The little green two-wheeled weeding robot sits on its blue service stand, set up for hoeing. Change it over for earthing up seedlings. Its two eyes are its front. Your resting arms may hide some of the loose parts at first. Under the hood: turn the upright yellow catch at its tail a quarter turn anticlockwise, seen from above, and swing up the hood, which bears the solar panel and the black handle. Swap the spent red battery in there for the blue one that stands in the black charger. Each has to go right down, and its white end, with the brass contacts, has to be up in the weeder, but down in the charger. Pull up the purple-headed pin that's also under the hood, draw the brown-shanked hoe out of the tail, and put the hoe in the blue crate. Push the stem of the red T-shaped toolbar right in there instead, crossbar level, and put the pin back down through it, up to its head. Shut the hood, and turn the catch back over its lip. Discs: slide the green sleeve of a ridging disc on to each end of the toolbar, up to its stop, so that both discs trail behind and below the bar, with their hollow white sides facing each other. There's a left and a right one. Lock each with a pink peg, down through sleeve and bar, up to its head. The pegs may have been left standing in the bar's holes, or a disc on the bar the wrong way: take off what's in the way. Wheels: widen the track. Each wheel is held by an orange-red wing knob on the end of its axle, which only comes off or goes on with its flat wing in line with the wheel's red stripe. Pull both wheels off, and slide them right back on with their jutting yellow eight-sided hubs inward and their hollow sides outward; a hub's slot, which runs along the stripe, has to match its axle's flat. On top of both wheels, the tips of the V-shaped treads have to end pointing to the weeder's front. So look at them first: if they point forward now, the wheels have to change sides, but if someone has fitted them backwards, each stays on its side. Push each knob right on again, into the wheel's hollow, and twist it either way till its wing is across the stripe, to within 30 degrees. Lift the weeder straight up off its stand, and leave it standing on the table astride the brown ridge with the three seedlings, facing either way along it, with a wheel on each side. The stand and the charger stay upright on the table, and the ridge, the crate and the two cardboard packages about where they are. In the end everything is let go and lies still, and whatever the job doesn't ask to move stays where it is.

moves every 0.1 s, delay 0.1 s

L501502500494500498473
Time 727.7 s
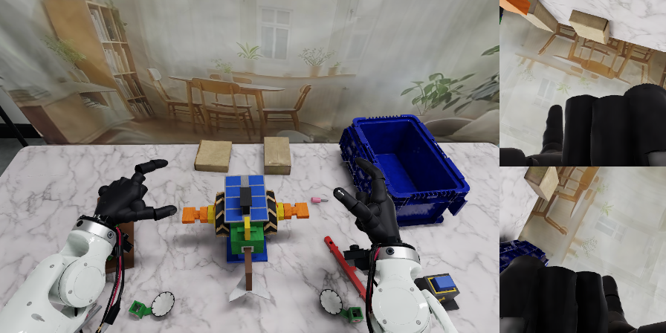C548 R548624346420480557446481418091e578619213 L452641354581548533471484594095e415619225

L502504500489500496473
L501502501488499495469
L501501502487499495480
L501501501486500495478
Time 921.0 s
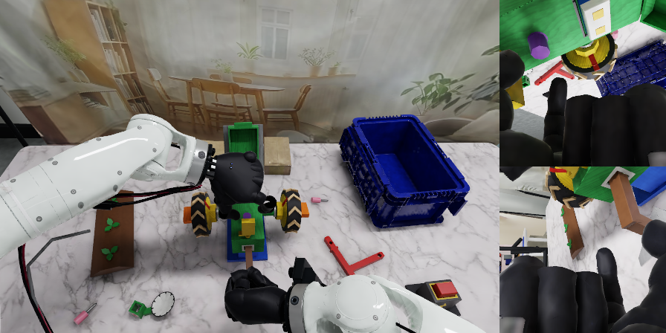C548 R500649309494571571600501507037e604604237 L500635339505599485595500531037e408582281

L500520500
L500512501e501495504
L500505500500500500482e499493504
L498501501501500501482
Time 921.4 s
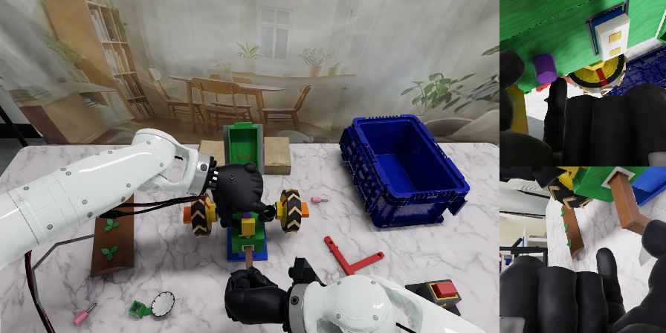C548 R500649309494571571600501507037e604604237 L501641339506599484595500531025e409583281

L499500501500500500493
hold
hold
hold
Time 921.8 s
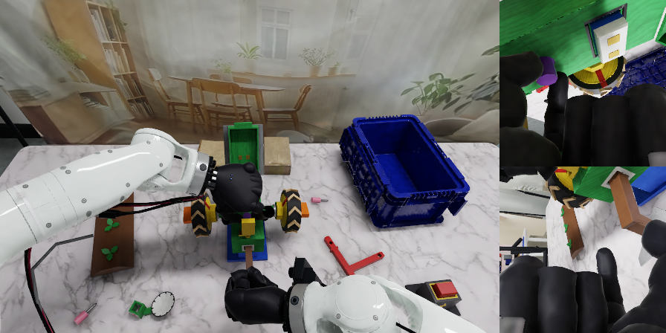C548 R500649309494571571600501507037e604604237 L500641339506599484595500532017e409582281

L500500500500500500492
L500500500500500500492
hold
hold
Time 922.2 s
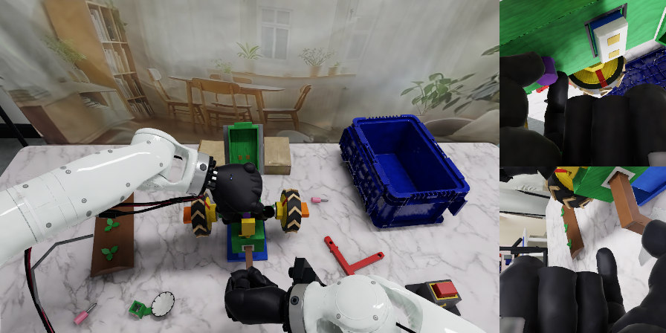C548 R500649309494571571600501507037e604604237 L500641339506599484595500532015e409582281

hold
L500493500
L500487500
L500482500
L500482501
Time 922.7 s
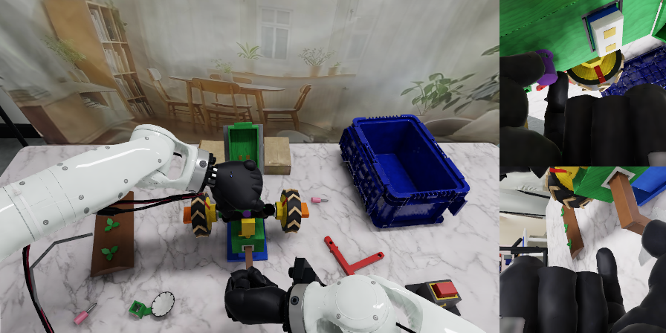C548 R500649309494571571600501507037e604604237 L500637339505599484595500532015e409581281

L500489501e496490502
L500496501e498492502
hold
hold
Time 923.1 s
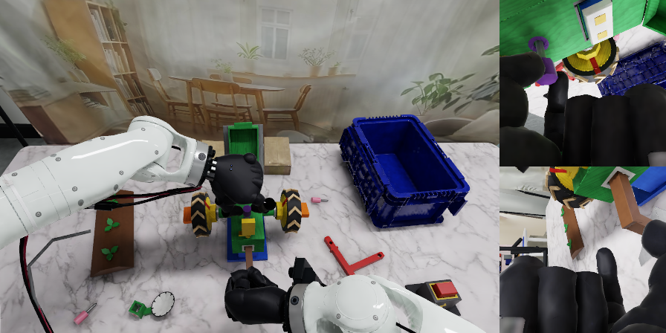C548 R500649309494571571600501507037e604604237 L500634339505599484595500531015e408579282

hold
hold
R501506508501500500500
R502513516502499500500
R501514519
